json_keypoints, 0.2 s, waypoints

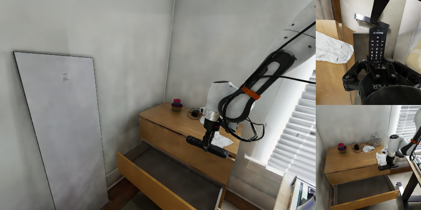R 416 33 75, -2 -1 -100, -25 97 0, 50. Camera 167 599 497, 72 -60 -35, -62 -78 7
{"arm": {"points": [419.5, 33.8, 195.4, 425.4, -1.0, 75.4, 407.6, 67.2, 75.5]}}

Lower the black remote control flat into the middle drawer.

{"arm": {"points": [425.2, 45.0, 153.7, 428.2, 30.4, 33.7, 420.7, 59.9, 33.8]}}
